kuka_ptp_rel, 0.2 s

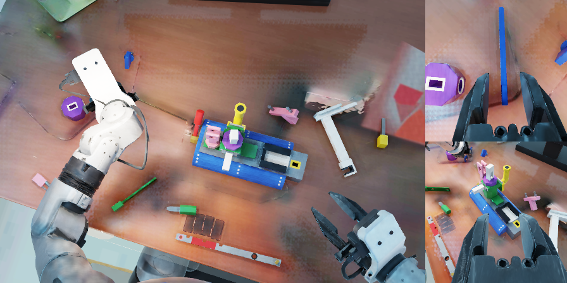R joints -44 -107 92 -31 70 -35 21, 222 -136 183, 54 77 -35, 82 -57 -1, 32. L joints -27 39 -20 15 -84 20 68, 350 283 20, 47 49 -73, 73 -68 2, 32. Camera 97 3 961, 22 6 -97, 26 -96 0

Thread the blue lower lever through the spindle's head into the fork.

R: GRIP(33.0)
L: PTP_REL {A1 -0.42, A2 -0.12, A3 -0.18, A4 1.72, A5 0.44, A6 -0.16, A7 -1.36}
